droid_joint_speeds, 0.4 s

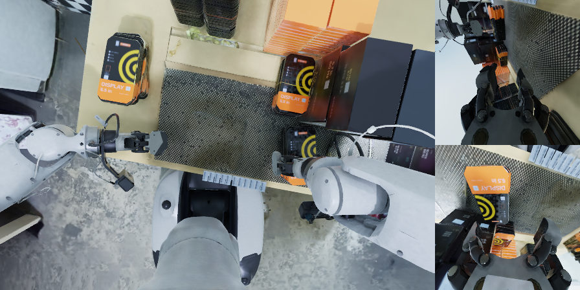R joints 48 -49 -74 -131 -121 -37 -15, 255 -241 132, 0 1 -100, -8 100 1, 115. L joints 43 -29 -8 -92 138 24 43, 298 117 118, -1 -93 -36, 2 35 -93, 39. Camera 358 -30 717, -11 0 -99, 2 -100 0

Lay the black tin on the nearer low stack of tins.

done
